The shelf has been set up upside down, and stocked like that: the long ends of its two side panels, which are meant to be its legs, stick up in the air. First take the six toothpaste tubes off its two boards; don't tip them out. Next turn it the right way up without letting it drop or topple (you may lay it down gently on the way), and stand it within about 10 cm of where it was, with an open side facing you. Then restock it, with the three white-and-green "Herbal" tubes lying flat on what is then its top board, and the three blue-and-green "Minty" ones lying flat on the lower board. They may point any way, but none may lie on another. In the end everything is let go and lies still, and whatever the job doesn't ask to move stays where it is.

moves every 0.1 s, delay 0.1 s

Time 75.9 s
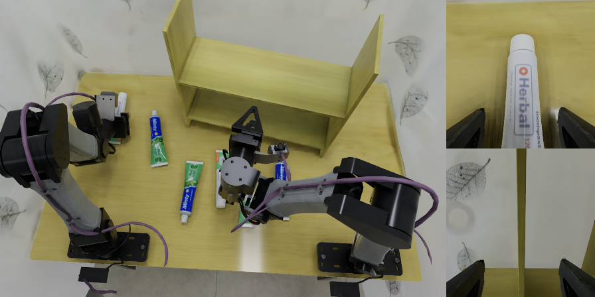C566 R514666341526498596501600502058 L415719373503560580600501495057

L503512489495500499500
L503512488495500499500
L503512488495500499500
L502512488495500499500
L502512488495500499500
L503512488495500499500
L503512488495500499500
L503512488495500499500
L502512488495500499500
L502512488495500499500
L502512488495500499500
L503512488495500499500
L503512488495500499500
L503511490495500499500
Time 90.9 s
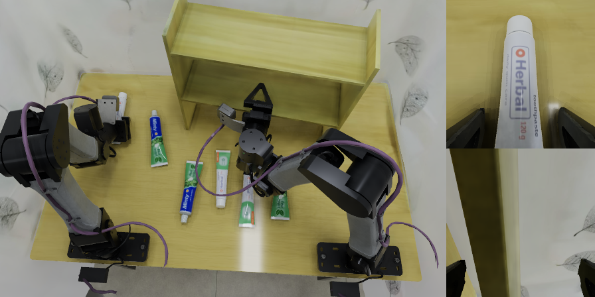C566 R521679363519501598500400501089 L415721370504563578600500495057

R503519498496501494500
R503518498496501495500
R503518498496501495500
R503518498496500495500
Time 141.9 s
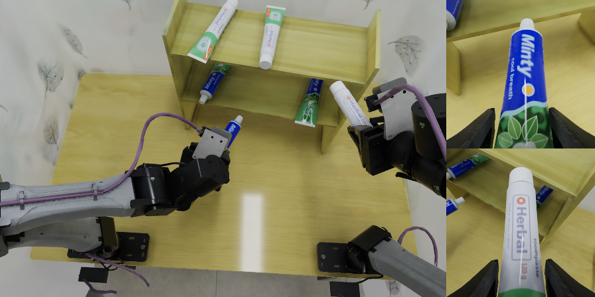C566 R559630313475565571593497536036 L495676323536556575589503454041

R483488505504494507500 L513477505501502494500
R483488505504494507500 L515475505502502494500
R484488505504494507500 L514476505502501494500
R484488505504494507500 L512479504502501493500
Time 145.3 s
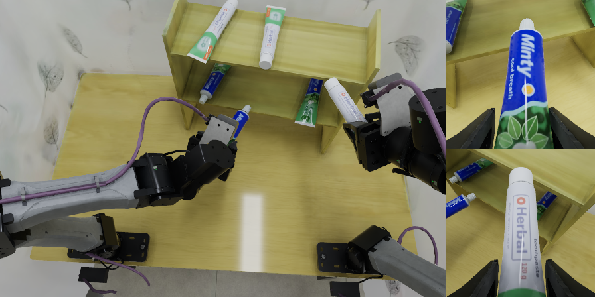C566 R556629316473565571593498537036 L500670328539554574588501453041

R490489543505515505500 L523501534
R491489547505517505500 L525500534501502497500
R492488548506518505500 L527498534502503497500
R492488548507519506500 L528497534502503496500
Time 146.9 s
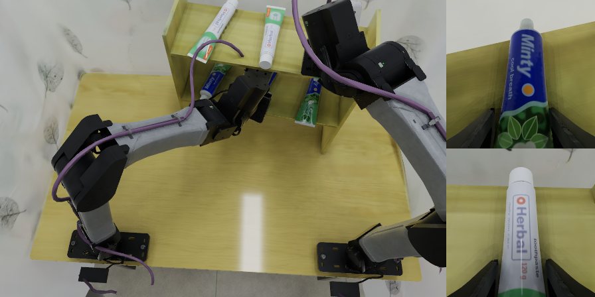C566 R551634359515563576598498482036 L520678365539554575588501453041

R499505507503502502500 L505500501500501498525
R500505504501501502523 L504502501500501498515
R500505502500501501523 L502505499
R500506502500501501515 L499507494
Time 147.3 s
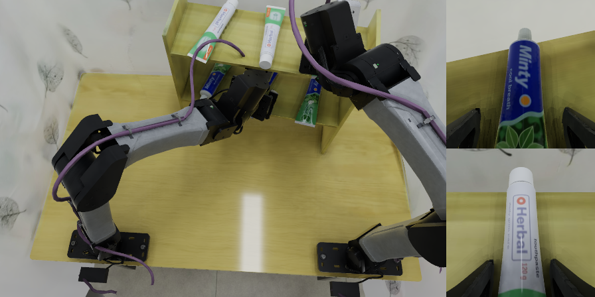C566 R551635361516561578598499481043 L521676366541551576588500453064

R500505502 L495509488
R500503499 L488511476497501502500
R499501495 L482511465497501502500
R498495486 L478506457
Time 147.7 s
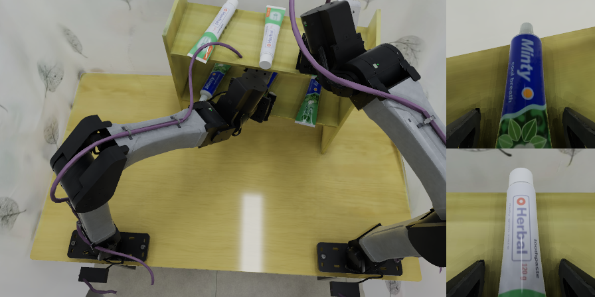C566 R551635361516561578598500481058 L520677365541551576588500453064

R497489478 L479502453
R495484468 L479503454498500500496
R496482463 L478505457
R498489459 L481507466
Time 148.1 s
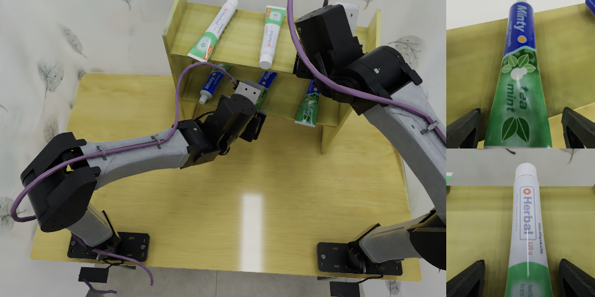C566 R548631355515561578598500481058 L513676351542551575587500451062

R499496458 L483510472497498501500
R500503460498503500500 L487512482497498502500
R502506465498504499500 L489514487497499503500
R504507472498504499500 L491513491497499504500
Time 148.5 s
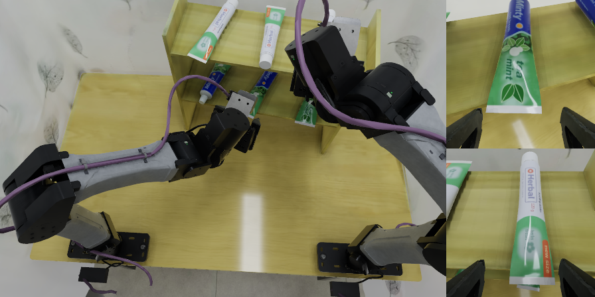C566 R545628343512560579599502483058 L511675345542550576588498452061

R505509476498504498500 L492512491497500503500
R505509480498504498500 L493511491497500503500
R504510482498503498500 L493512491497500503500
R505509485498503498500 L493512491497500503500
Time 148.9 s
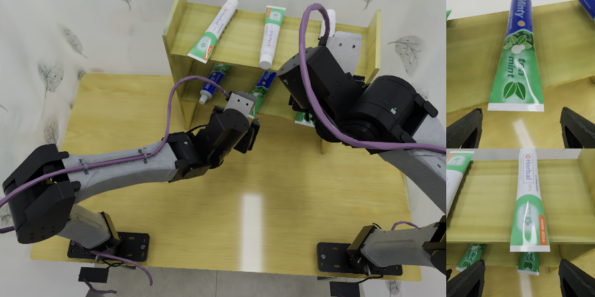C566 R544628336513560579598503482058 L510675345542550576588499452061

R505509487498503498500 L493512491497500503500
R505508489498502497500 L493512491497500503500
R504508489498502497500 L493512491497500503500
R504507488498502497500 L494510492497500503500
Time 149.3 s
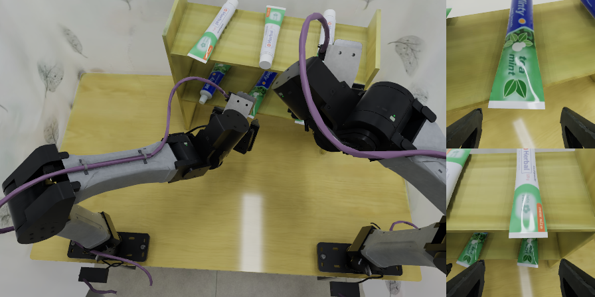C566 R543628333513561578598503481058 L510676345541551576588499453061

R504507489499502498500 L496506495
R505506492499502498500 L498502497
R506505495 L498501498
R506505497499502497500 L499501498
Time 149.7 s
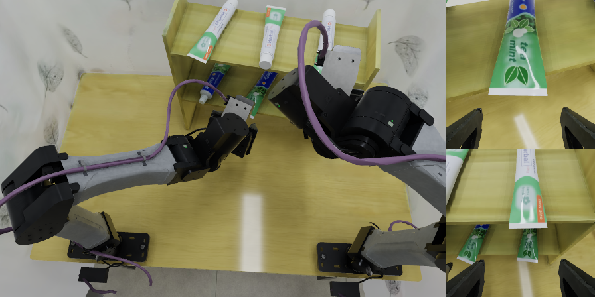C566 R543629331514561578598503481058 L509678343540553575588499453061

R505505497499501497500
R504505497499501497500
R504505498
R504505498
R504505498
R504505498
R504505498
R503505498
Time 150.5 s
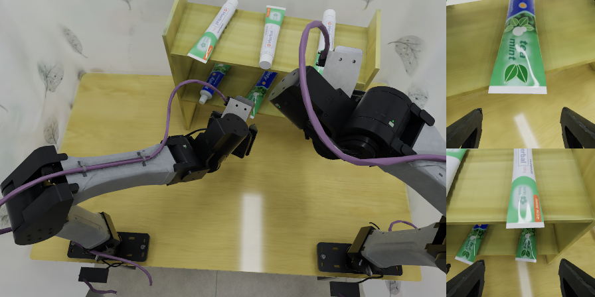C566 R543629330515561578598502480058 L509678343540553574588500453061

R502504498
R501503499
R501502499
R501502499
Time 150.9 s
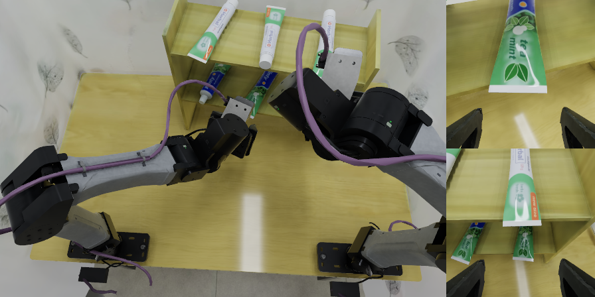C566 R544629330516561578598501479058 L509678343540553574588500453061

hold
hold
hold
hold
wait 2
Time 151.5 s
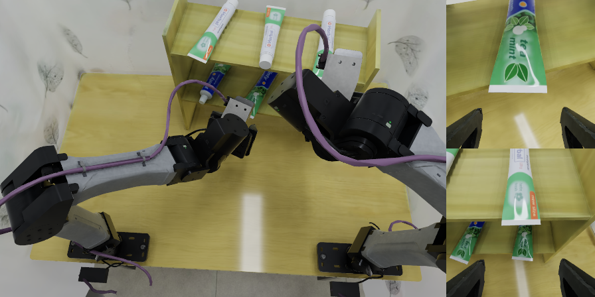C566 R544630330516561578598500479058 L509678343540553574588500453061

hold
hold
hold
hold
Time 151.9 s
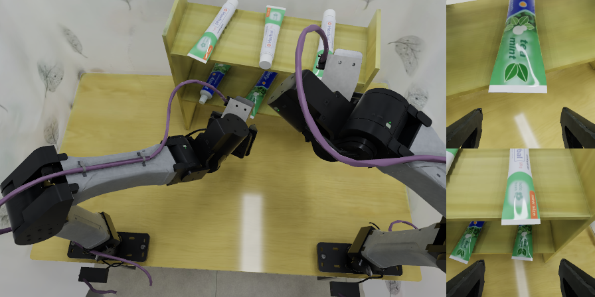C566 R544630330516561578598500479058 L509678343540553574588500453061

hold
hold
hold
hold
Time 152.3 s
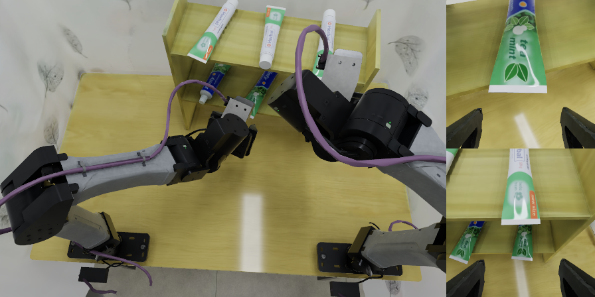C566 R544630330516561578598500479058 L509678343540553574588500453061

done
